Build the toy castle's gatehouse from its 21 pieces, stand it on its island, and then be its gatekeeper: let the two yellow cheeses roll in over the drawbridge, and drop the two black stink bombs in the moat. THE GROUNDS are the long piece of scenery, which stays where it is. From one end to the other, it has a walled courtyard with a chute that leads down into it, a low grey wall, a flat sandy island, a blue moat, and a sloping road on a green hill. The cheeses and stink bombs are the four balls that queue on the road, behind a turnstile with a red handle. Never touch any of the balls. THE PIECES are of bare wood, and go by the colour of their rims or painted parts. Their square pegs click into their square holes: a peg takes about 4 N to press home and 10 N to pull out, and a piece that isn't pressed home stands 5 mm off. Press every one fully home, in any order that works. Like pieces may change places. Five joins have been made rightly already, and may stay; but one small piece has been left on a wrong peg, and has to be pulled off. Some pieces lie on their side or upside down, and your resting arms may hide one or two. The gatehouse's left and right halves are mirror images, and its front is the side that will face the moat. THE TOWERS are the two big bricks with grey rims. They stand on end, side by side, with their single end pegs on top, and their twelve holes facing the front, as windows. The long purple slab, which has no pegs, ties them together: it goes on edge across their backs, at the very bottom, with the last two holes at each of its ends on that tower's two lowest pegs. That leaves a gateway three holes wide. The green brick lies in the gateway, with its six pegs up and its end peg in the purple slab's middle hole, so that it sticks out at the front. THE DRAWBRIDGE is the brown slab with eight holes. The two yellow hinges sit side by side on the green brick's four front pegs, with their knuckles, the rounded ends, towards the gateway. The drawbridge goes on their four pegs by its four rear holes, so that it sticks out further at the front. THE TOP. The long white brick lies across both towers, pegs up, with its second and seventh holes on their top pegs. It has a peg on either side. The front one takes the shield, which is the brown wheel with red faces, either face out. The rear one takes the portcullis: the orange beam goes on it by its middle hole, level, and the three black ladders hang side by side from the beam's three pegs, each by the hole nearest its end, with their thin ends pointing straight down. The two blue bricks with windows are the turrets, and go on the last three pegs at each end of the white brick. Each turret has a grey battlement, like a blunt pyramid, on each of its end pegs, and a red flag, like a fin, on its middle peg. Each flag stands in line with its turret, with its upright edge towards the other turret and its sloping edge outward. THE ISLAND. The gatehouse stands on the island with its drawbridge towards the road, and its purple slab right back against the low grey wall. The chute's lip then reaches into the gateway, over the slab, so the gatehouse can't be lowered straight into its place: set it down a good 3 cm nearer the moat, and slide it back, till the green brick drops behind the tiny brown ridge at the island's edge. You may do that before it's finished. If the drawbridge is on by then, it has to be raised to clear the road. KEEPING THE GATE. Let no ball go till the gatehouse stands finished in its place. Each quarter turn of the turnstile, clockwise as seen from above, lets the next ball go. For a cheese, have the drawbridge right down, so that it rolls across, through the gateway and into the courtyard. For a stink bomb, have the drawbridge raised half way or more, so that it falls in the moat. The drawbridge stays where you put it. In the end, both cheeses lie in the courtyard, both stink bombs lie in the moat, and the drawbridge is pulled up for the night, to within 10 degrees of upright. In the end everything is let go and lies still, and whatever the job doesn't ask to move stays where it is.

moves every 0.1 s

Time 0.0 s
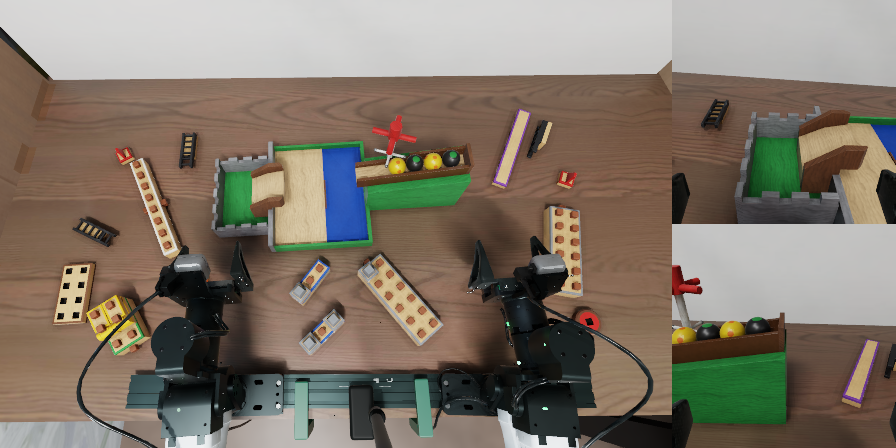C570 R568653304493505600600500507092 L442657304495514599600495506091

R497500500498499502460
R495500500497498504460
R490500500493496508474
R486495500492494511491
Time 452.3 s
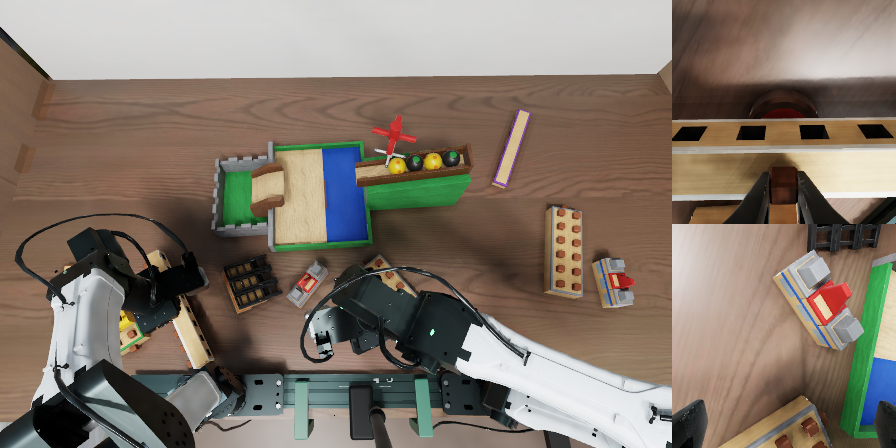C570 R499669280457587524475463590077 L416686282501600501552500415013

hold
L500499499499501501490
L499499499498502502490
hold
L498499499
L498499499
L498499499
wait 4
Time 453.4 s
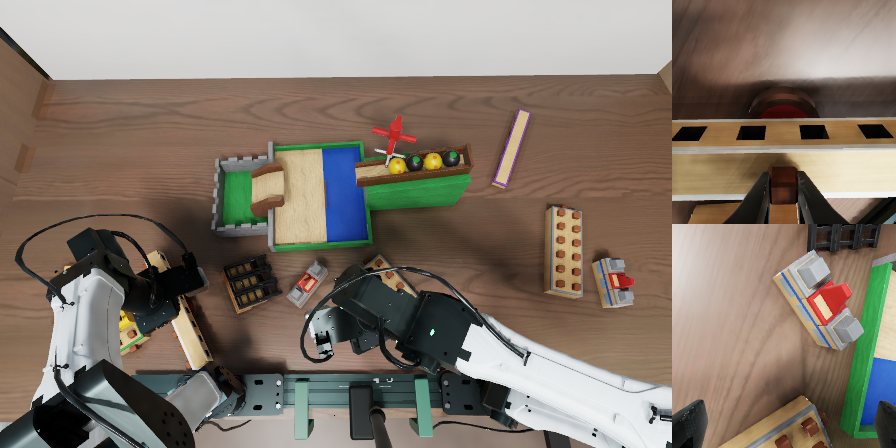C570 R499669280457587524475463590077 L415686281500600500552500414013

hold
hold
hold
hold
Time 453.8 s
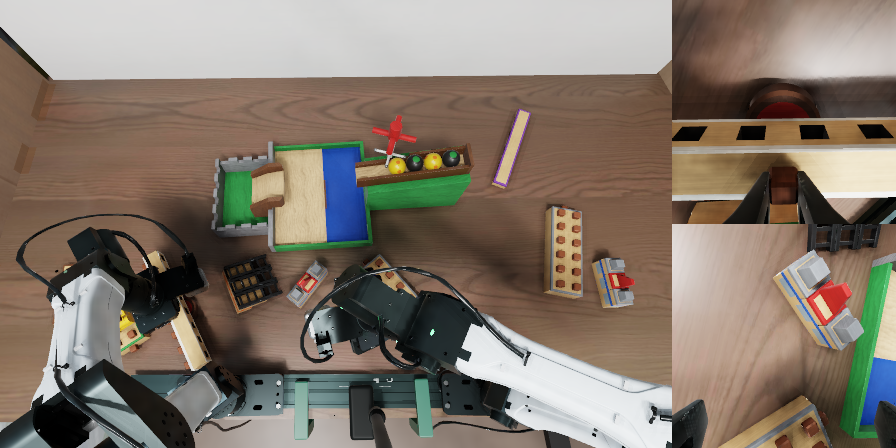C570 R499669280457587524475463590077 L415686281499600499551500414013

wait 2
L501500502501499499490
L502500503501498499490
L502500503
L501500502
hold
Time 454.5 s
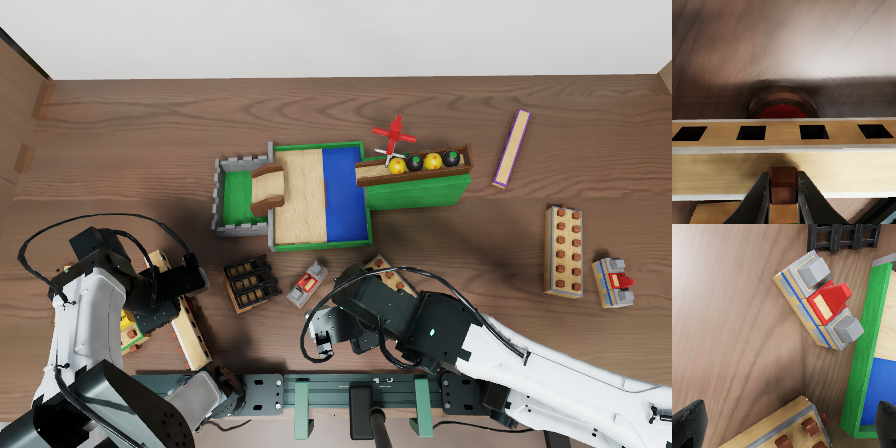C570 R499669280457587524475463590077 L416686281499600499551500414013

L501500502
hold
hold
L501500502
L501500502
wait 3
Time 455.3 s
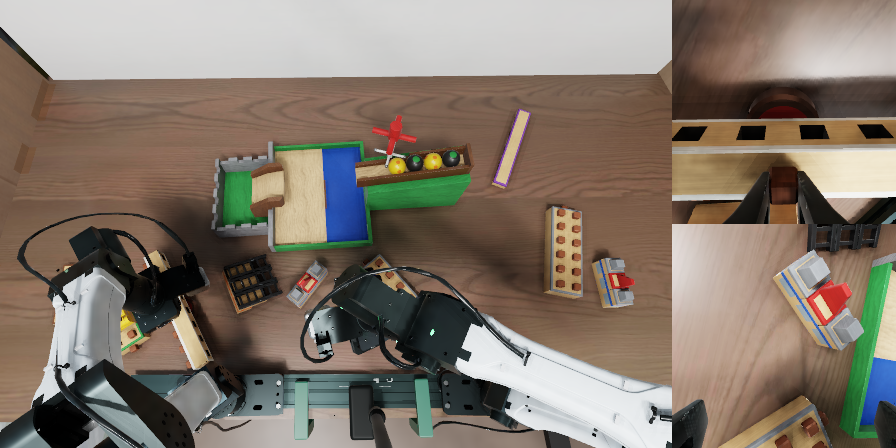C570 R499669280457587524475463590077 L416686282500600500552500415013

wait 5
L500501500
L500502499
L500503499
L501503498
L501503498
L501505498499500499490
L501506498
L501508498
L501509498
L501509497
L501509497
L501509497
L501509497
L501509497
L501509497
L501509497
L501509497
L502506497
L502504496
L502504496
L501504496
L500504495
L499504494
L499504494
L498504493
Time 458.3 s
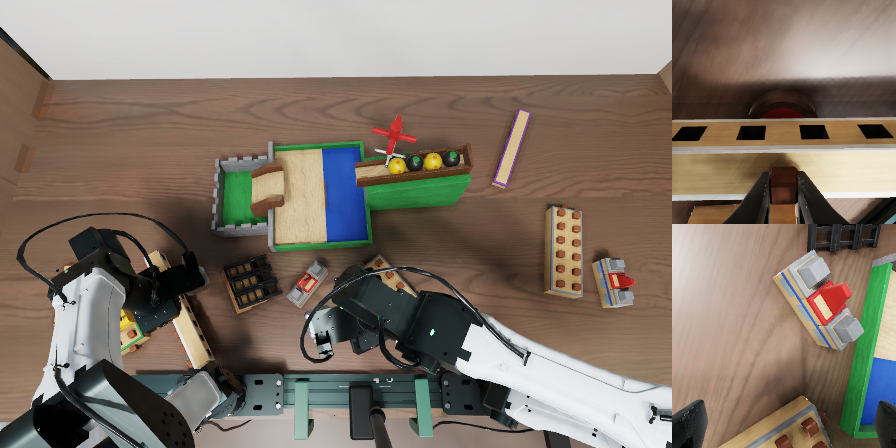C570 R499669280457587524475463590077 L416686282500600500553500415013

L498504493
L497504492
L500504494
L502504496
